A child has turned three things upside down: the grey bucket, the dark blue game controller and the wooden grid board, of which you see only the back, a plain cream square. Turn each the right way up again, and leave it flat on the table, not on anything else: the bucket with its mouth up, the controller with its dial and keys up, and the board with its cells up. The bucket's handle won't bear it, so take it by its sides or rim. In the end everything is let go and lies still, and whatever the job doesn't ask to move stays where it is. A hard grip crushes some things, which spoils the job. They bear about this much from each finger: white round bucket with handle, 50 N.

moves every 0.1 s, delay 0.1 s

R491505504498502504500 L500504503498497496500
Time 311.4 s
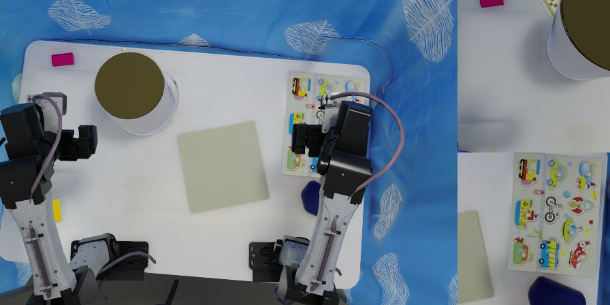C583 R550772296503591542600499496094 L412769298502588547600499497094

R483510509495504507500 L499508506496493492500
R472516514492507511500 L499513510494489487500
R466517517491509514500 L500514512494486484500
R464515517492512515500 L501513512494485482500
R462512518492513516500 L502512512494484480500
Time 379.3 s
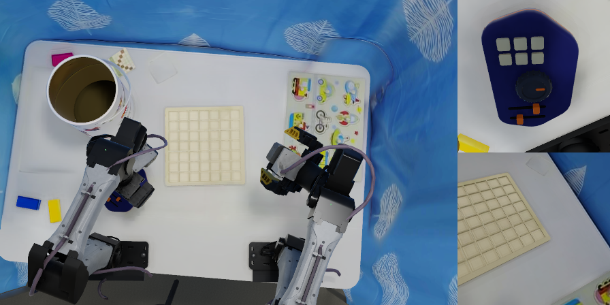C583 R524791288441557557552473581094 L434817273490599486578499437093

L500501498
L500501498
L500501498
L500501498
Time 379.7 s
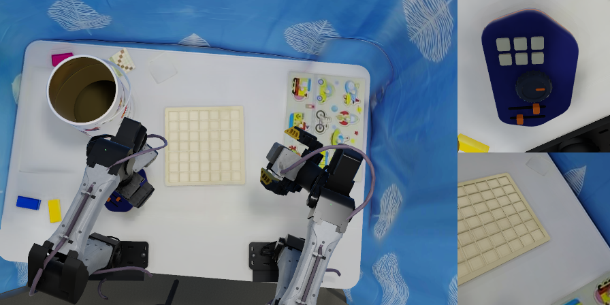C583 R524791288441557557552473581094 L434817273490599486578499437093

hold
hold
L500501498
L500501498
done
